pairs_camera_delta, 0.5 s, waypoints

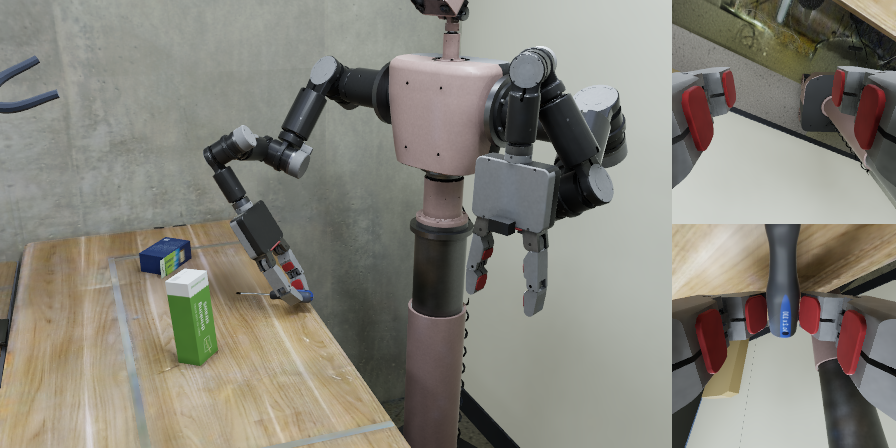R -94 188 1807, 51 85 16, 28 -34 90, 26. L 310 137 1305, -1 94 34, -69 -25 68, 106. Base. Camera 835, 0 -94 -34

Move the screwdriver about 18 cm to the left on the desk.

R: position x=+2 y=+22 z=-1 rotation rx=-0.7 ry=-0.8 rz=+0.0 grip=-1 | L: position x=+0 y=+0 z=+0 grip=+1
